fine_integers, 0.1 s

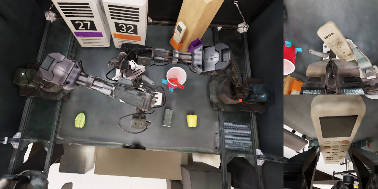R -69 40 160, -42 -10 -90, 58 -79 -19, 45. L -84 4 214, 34 13 -93, -2 99 14, 0. Camera -266 -15 873, 26 1 -97, 7 -100 1
-6925,4005,16021,-28459,-9965,6834,4522,-8394,368,21412,48,27903,1955,0

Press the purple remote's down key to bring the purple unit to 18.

-6925,4005,16021,-28448,-9951,6818,0,-8619,477,21670,43,27939,1899,0
